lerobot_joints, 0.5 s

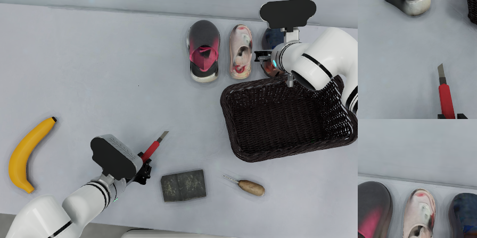R joints 70 87 31 56 -116 47 45, 539 -191 113, 47 2 -88, 8 -100 3, 26. L joints -2 -103 135 116 -11 -62 -17, 281 107 64, 45 -29 -85, -60 -80 -5, 18. Camera 169 -3 879, 26 3 -97, 3 -100 -3
{"right_j1.pos": 69.9, "right_j2.pos": 86.7, "right_j3.pos": 31.2, "right_j4.pos": 55.6, "right_j5.pos": -115.6, "right_j6.pos": 47.3, "right_j7.pos": 45.1, "right_grip.pos": 43, "left_j1.pos": -2.0, "left_j2.pos": -103.4, "left_j3.pos": 135.0, "left_j4.pos": 115.9, "left_j5.pos": -11.0, "left_j6.pos": -62.0, "left_j7.pos": -17.3, "left_grip.pos": 30}

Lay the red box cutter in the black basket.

{"right_j1.pos": 67.2, "right_j2.pos": 74.9, "right_j3.pos": 32.6, "right_j4.pos": 75.8, "right_j5.pos": -102.4, "right_j6.pos": 47.1, "right_j7.pos": 14.7, "right_grip.pos": 65, "left_j1.pos": -21.3, "left_j2.pos": -90.8, "left_j3.pos": 129.9, "left_j4.pos": 109.7, "left_j5.pos": -41.8, "left_j6.pos": -55.3, "left_j7.pos": -0.7, "left_grip.pos": 0}
